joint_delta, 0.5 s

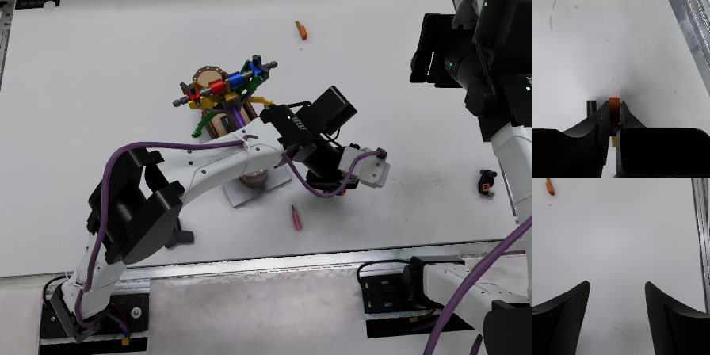R joints -3 69 68 -34 1 2, 351 -326 246, 81 -6 -58, -9 -100 -2, 59. L joints -58 131 105 -36 37 47, 202 -182 52, -32 -63 -71, -90 43 3, 11. Camera -30 -28 804, 33 -1 -94, -7 -100 -1

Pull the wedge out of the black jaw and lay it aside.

R500500500500500500501 L500480506487502506489
